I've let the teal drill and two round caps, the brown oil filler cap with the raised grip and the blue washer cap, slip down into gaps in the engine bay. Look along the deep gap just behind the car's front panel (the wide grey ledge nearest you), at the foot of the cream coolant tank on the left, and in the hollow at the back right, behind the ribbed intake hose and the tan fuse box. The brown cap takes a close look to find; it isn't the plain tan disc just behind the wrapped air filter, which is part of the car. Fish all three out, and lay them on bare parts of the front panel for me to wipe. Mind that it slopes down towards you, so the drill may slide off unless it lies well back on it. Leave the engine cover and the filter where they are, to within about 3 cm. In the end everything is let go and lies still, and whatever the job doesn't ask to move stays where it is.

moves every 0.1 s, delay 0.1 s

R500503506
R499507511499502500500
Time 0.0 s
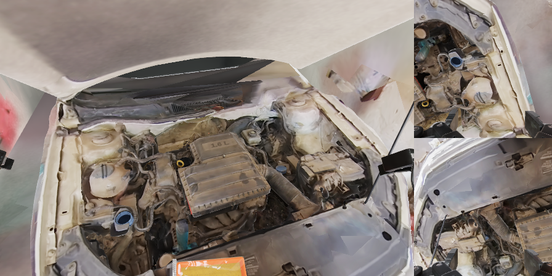C539 R604594335502587549400500504087 L384594337503588548400502503088

R499515525498504501500
R498522537497505501500
R497532554495508501500
R496541567494510501500
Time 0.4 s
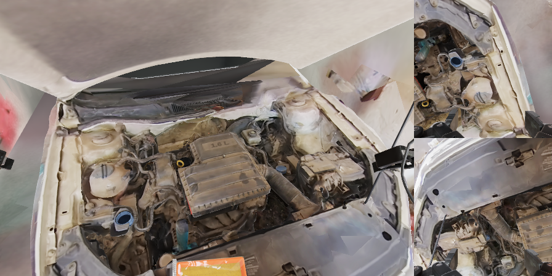C539 R604598341503588547400499507087 L384594337503588548400502503088

R495548579493511502494
R494552587493512502494
R494554591493513502493
R494555594493514502490
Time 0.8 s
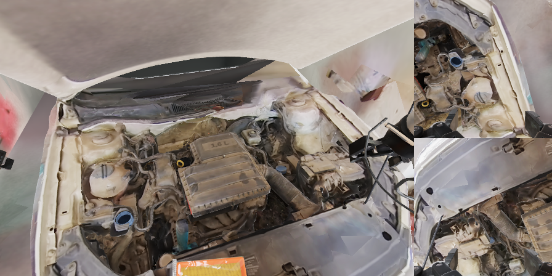C539 R604609360505591541401498516083 L384594337503588548400502503088

R493556595493514502500
R493556595492514502500
R493557595492514501500
R494557595492513501500
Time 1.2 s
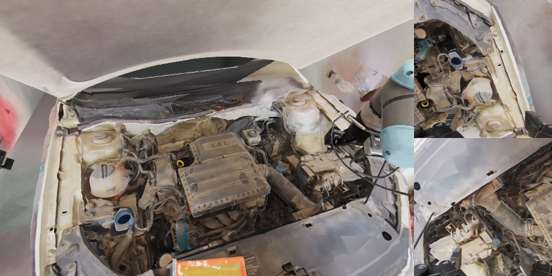C539 R603622382508594534404498528077 L384594337503588548400502503088

R494557595492513501500
R494557595492513502500
R494557595492514502500
R494558595492514502500
